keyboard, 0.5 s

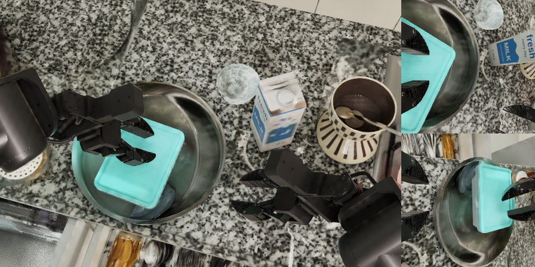R 82 938 287, -64 72 26, 38 0 92, 40. L -107 924 383, 54 83 10, 11 5 -99, 38. Camera 1062, 0 91 40, 100 0 0

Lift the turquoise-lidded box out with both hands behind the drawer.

R> a53 f3 w17 L> a50 f2 w10 k1 e13 l2 z2
